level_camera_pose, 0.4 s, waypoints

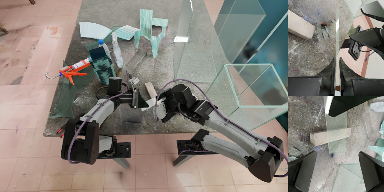R 76 705 373, -67 63 40, -25 -69 67, 81. L -3 732 371, 92 35 18, 39 -73 -56, 5. Camera 868, -2 87 50, 100 2 0
R519676343433563540475431567081 L499683343592535518539427444005

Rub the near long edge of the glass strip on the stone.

R529679345435573520479456587054 L503684350587539529545458421000
